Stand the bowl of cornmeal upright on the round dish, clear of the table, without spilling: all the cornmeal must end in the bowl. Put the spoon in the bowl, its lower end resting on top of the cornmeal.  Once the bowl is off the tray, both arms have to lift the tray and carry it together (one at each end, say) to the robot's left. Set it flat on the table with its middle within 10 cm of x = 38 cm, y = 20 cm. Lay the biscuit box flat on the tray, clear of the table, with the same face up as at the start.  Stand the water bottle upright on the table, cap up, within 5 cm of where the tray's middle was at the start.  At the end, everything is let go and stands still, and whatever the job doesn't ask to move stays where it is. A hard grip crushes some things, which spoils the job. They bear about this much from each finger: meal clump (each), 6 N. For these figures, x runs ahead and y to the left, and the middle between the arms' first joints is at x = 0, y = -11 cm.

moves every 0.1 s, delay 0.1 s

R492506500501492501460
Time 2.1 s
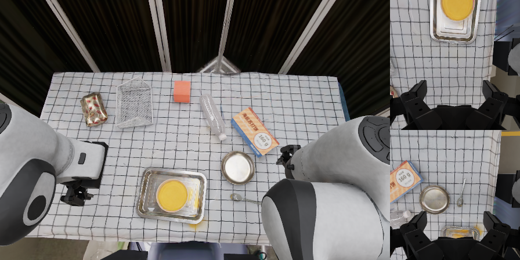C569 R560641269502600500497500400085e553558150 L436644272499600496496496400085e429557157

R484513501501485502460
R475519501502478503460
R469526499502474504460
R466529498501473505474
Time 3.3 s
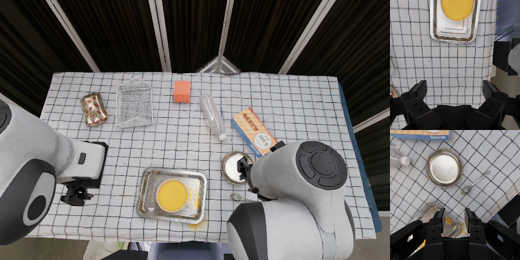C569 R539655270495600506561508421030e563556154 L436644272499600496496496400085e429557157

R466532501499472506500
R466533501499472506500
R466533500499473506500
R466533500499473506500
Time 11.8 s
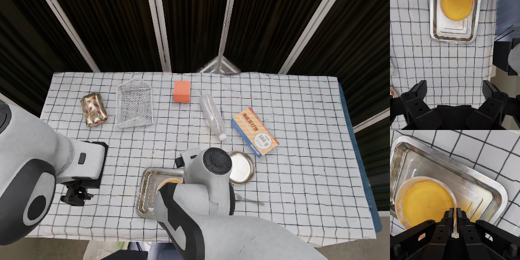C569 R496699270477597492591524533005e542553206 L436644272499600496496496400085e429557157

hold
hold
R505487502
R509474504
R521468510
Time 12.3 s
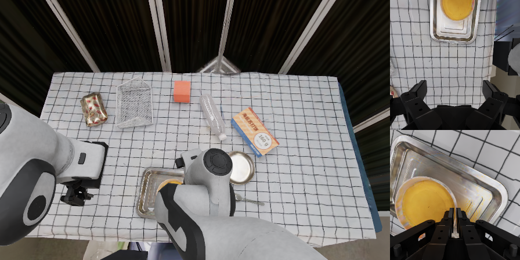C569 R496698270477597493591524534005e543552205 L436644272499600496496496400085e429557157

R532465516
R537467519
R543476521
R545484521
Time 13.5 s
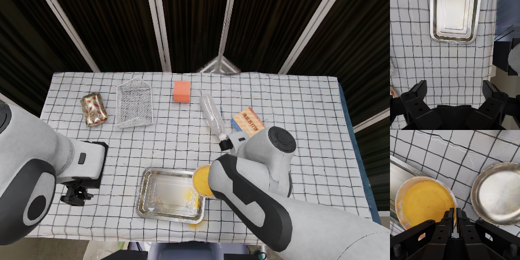C569 R530689282474596494591526532005e557550200 L436644272499600496496496400085e429557157

R550498532498498496496
R551500532498498495496
R553503533497498495496
R554505533497498495496
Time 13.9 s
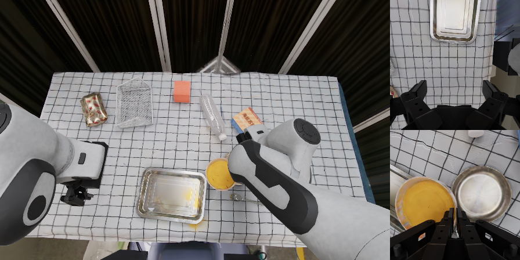C569 R542687287473596495591527532005e558551201 L436644272499600496496496400085e429557157

R551505532497498495496
R545511529497498495496
R536514526497499495496
R525514521497499496496
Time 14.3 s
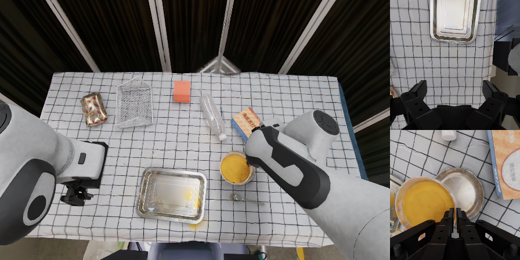C569 R555688292474596495591526533005e558552206 L436644272499600496496496400085e429557157

R517516518497499497496
R512517517497500498496
R511516516498500498496
R511512516
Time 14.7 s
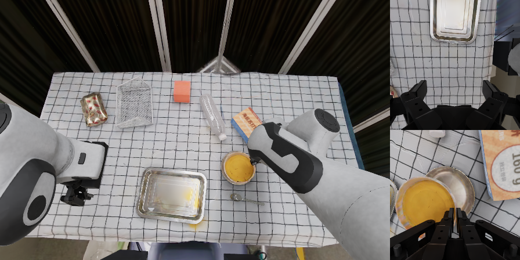C569 R558692294475597493591526533005e556553212 L436644272499600496496496400085e429557157

R510511516
R509511516
R508512516
R507513516
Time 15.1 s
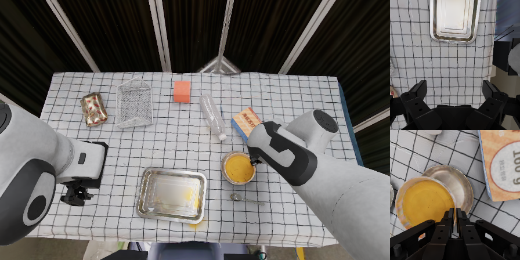C569 R559695294475597493591526533005e554554214 L436644272499600496496496400085e429557157

R507513516
R508511516
R508508516
R508506516
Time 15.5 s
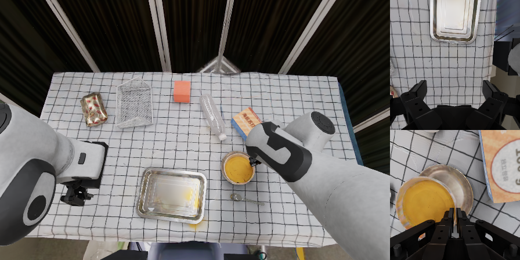C569 R559697293475597492591526533005e554555216 L436644272499600496496496400085e429557157

R507504516
R507504516
R507504516
R506504515
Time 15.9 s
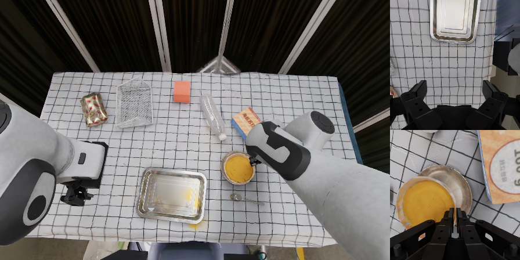C569 R559697294475597493591526533005e553555217 L436644272499600496496496400085e429557157

R505504511
R502503505
hold
R499499498
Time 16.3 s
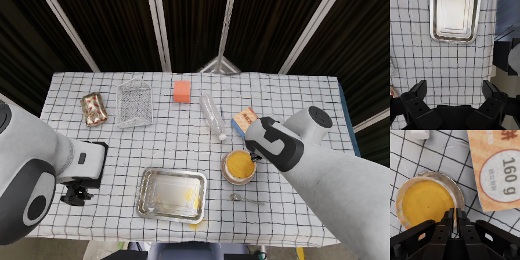C569 R561699298478597493591523533005e552557221 L436644272499600496496496400085e429557157

R499499497
R499499497
R499499497
R499499497
R499499497
R499499497
R499499497
R499499497
R499498497500500500526
R499497498500500500526
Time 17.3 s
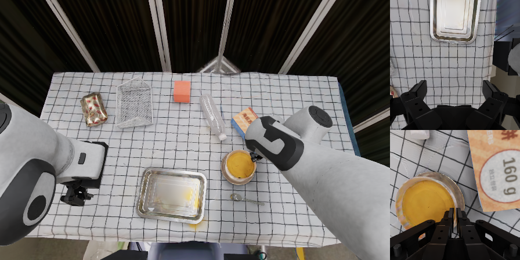C569 R561699298477597492591524533005e552557221 L436644272499600496496496400085e429557157

R499497498500500500526
R500496499500500500515
R500482497
R499469496
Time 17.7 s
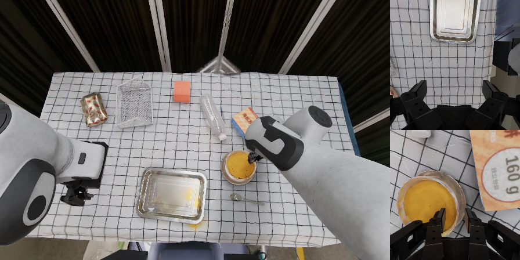C569 R560699297477597491591525533030e552556220 L436644272499600496496496400085e429557157

R500465493501507498500
R500465490501516496500
R500472485500522495500
R499480481500526494500
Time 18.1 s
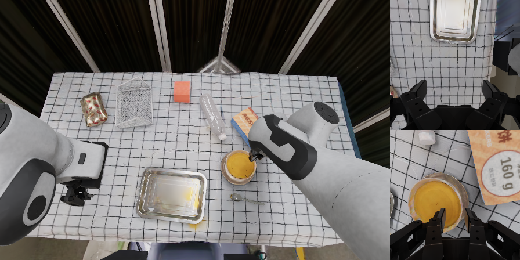C569 R560691297476597493593525526030e555554214 L436644272499600496496496400085e429557157

R498486480500527494500
R498489481501528493500
R497491481501528493500
R495491482502528493500
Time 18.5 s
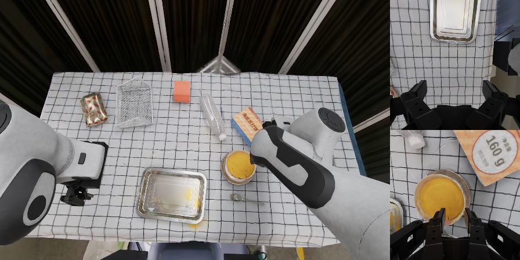C569 R560687293479598496598521499030e559551205 L436644272499600496496496400085e429557157

R494491482502527493500
R495490482502527493500
R497491482502528493500
R498491482503528494500
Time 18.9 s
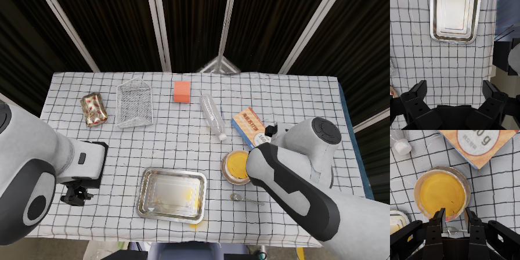C569 R557686288484599499595515473030e561550198 L436644272499600496496496400085e429557157

R498493483503528494500
R498495483503528494500
R497496483503528493500
R497498483503528493500
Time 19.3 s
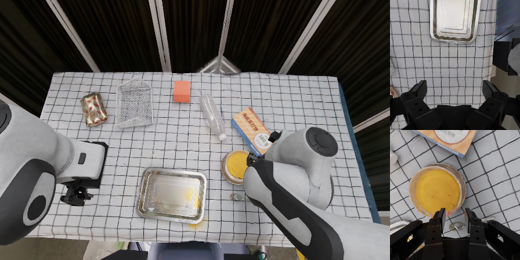C569 R556685283489599501584510447030e562550192 L436644272499600496496496400085e429557157

R497499484504528493500
R497500484504528493500
R498502484504528493500
R498503484504528494500
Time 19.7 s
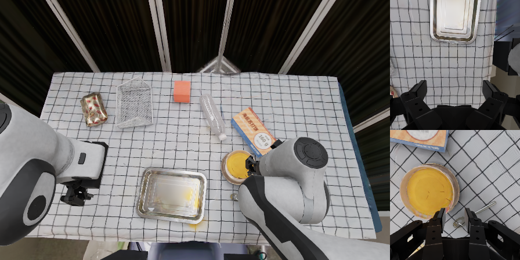C569 R555686278495600502566505425030e561549187 L436644272499600496496496400085e429557157

R498504484504527494500
R498505485504527494500
R498506485503527493500
R498508485504527493500
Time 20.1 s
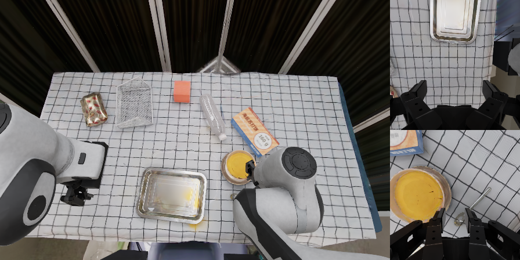C569 R554688273500600501543501410030e559549185 L436644272499600496496496400085e429557157

R498509485504527493500
R498510486504527493500
R498510486504527493500
R498511487504527493500
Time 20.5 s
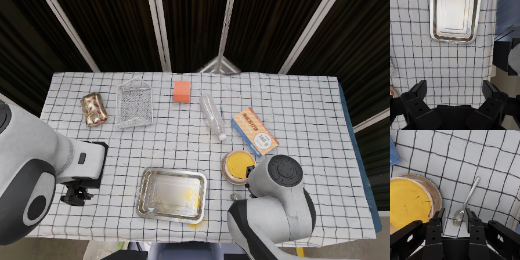C569 R553692268506600499517498401030e556549185 L436644272499600496496496400085e429557157

R498513488504527494500
R499514490503527494500
R500519491503523495500
R500524493503519495500
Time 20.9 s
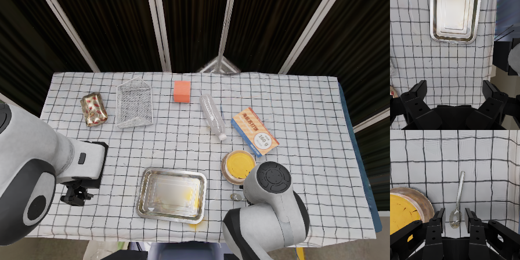C569 R552694264511599496489497401030e554549186 L436644272499600496496496400085e429557157

R501530496502512497500
R500533498502507498500
R499532500502503500500
R498525502
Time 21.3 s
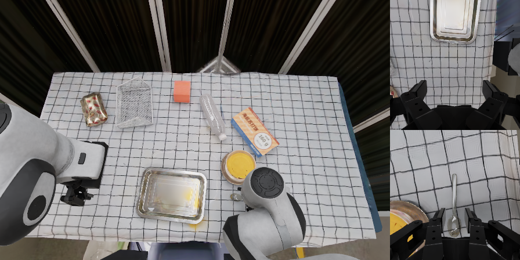C569 R553700261514599495477499403030e553549191 L436644272499600496496496400085e429557157

R496522502
R496518503
R495517505
R495516505
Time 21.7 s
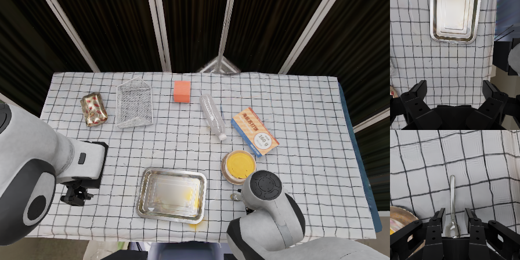C569 R554705260514599495476499403030e553550198 L436644272499600496496496400085e429557157

R495516505
R494517506
R494515507
R493513507
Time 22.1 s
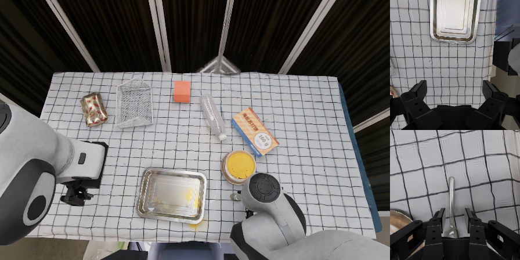C569 R555708260515599496476499403030e554551202 L436644272499600496496496400085e429557157

R492510508
R492508508
R493507507
R493506507
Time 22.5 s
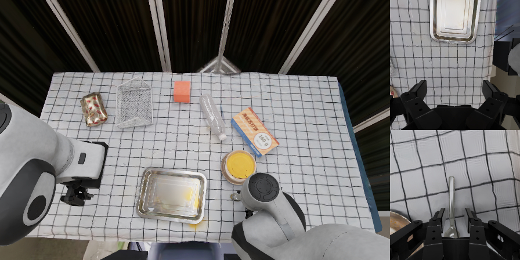C569 R555709260515599495476499403030e555551205 L436644272499600496496496400085e429557157

R494506505
R496505503
R498503502
hold
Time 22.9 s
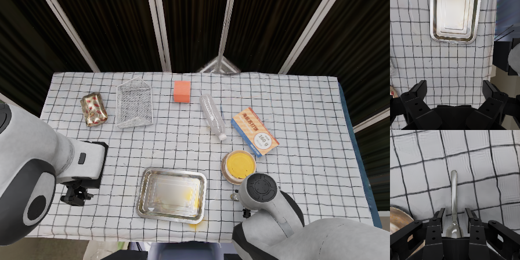C569 R553711261514599497476500403030e556552207 L436644272499600496496496400085e429557157

hold
R502498500
R502498500
R501498499
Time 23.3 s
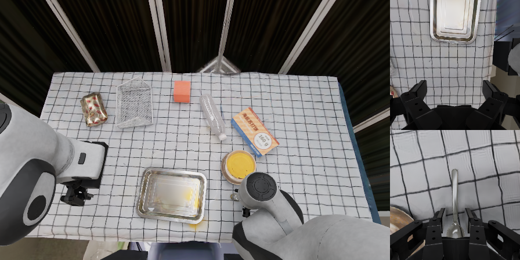C569 R553711262513599497476500403030e556552209 L436644272499600496496496400085e429557157

R501498499
R500498499
R500498499
R500498499
R500498499
R500498499500500499470
R500498499500500499470
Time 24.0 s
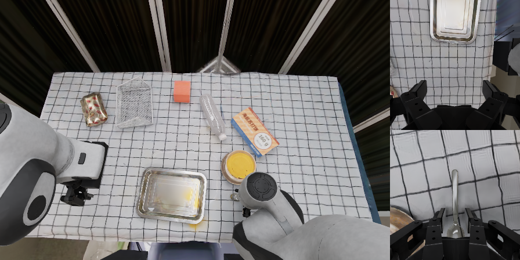C569 R553711262513599497476500403030e556552209 L436644272499600496496496400085e429557157

R500498499500500499470
R500498499500500499485
R500498499500500499493
R500498499500500499493
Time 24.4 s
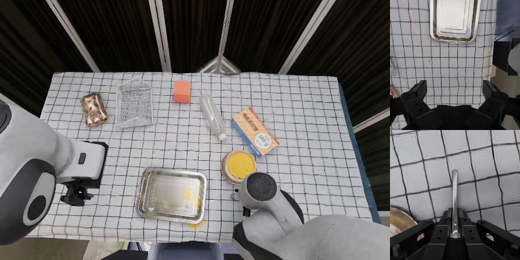C569 R553711262513599497476500403007e556552209 L436644272499600496496496400085e429557157

R500498499500500499493
R501498499
R501498499
hold
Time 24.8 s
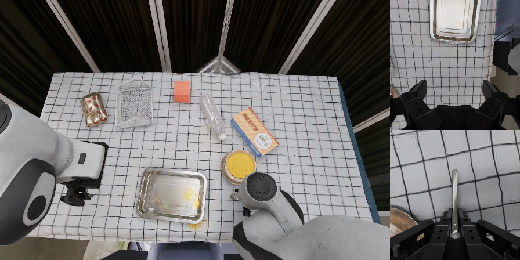C569 R553711262514599497476500403007e556552208 L436644272499600496496496400085e429557157

hold
R499486502499502499493
R499473505499504499493
R498452512499507499493
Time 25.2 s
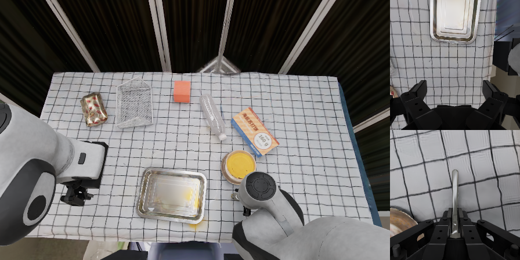C569 R553710262515599496474500403007e555552205 L436644272499600496496496400085e429557157

R497434520499508498493
R497436528499513497493
R495445534498516496493
R493465536497521497493
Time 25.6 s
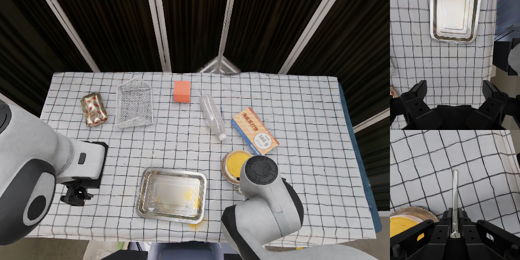C569 R554693267520598493463500407007e552549191 L436644272499600496496496400085e429557157

R491483538495525497493
R490497541493527498493
R490506545492527498493
R491516546491527498493
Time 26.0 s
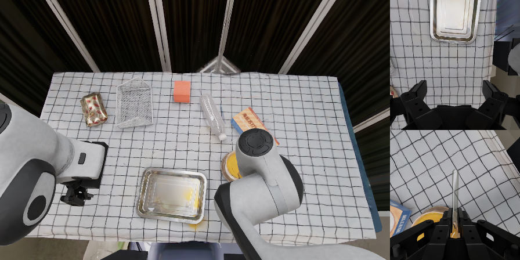C569 R554682275525596488443505418007e551549189 L436644272499600496496496400085e429557157

R492523545491527498493
R494525535492519500493
R496532527494511501493
R498534520495505502493
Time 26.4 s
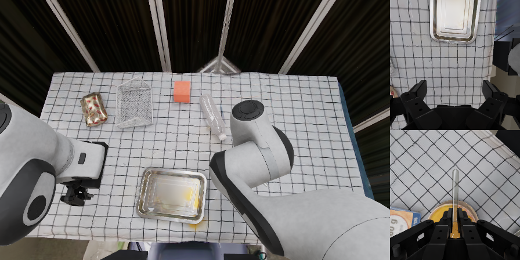C569 R552683285525594478426504433007e552551203 L436644272499600496496496400085e429557157

R499533515496503502493
R500527513497501502493
R500525513
R500524513
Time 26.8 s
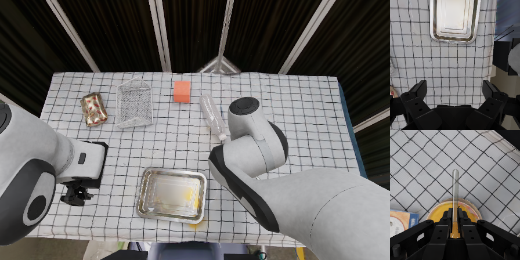C569 R552687286525593474424502435007e553553211 L436644272499600496496496400085e429557157

R500525512
R500526511499501503493
R500527511499501503493
R500528511499501503493
